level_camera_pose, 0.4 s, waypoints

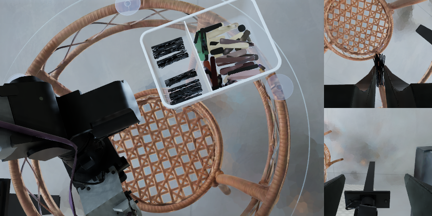R 416 378 253, 1 87 50, 100 -1 -1, 87. L -158 684 64, 20 93 -31, -84 -1 -54, 11. Camera 700, -9 97 22, 100 9 0
R604594313501587550600499499087 L460671266520593469416499446011

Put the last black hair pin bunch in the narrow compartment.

L461667266524593471417504444000
